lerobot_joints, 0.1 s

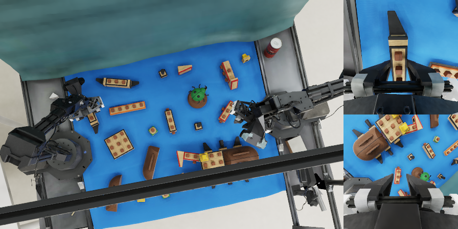R joints 5 -36 28 0 75 -41, -34 -228 273, -3 33 -94, 57 78 26, 29. L joints 56 -10 59 -3 41 -46, 167 350 28, 1 1 -100, 24 -97 -1, 31. Camera -193 47 1399, 20 -3 -98, -18 -98 0
{"right_j1.pos": 5.5, "right_j2.pos": -36.3, "right_j3.pos": 28.1, "right_j4.pos": 0.1, "right_j5.pos": 75.3, "right_j6.pos": -40.9, "right_grip.pos": 43, "left_j1.pos": 55.9, "left_j2.pos": -9.7, "left_j3.pos": 58.8, "left_j4.pos": -2.9, "left_j5.pos": 40.8, "left_j6.pos": -45.9, "left_grip.pos": 46}

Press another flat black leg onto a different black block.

{"right_j1.pos": 5.3, "right_j2.pos": -35.5, "right_j3.pos": 28.4, "right_j4.pos": 0.2, "right_j5.pos": 75.0, "right_j6.pos": -40.7, "right_grip.pos": 44, "left_j1.pos": 55.2, "left_j2.pos": -9.0, "left_j3.pos": 59.7, "left_j4.pos": -2.9, "left_j5.pos": 39.3, "left_j6.pos": -46.2, "left_grip.pos": 0}
